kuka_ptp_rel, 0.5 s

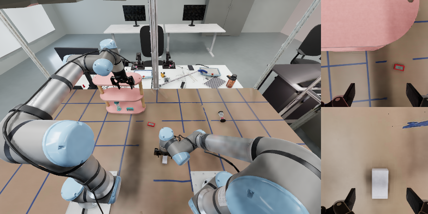R joints 124 -93 142 -138 -90 41, 202 -76 47, 0 0 -100, -12 -99 0, 88. L joints -93 -95 -81 -87 87 1, 556 197 381, 13 -6 -99, -8 -100 5, 88. Camera -123 -47 917, 68 0 -73, 0 -100 0

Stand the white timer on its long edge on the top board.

R: PTP_REL {A1 0.06, A2 3.52, A3 1.29, A4 -4.71, A5 0.03, A6 0.33}
R: GRIP(59.3)
